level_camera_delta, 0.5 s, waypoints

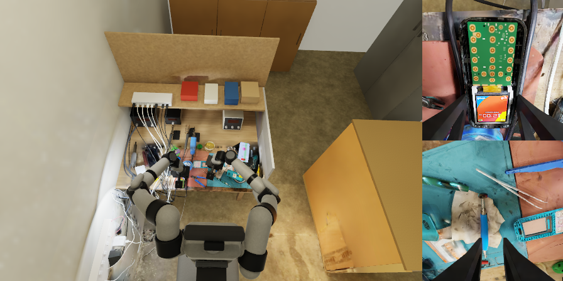R 54 1295 580, 0 100 7, -95 -2 31, 21. L -147 1350 542, 0 100 0, -100 0 6, 49. Camera 1369, 2 86 51, 100 -3 0

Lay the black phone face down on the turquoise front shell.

R507499497499500498501 L500501500500500500487
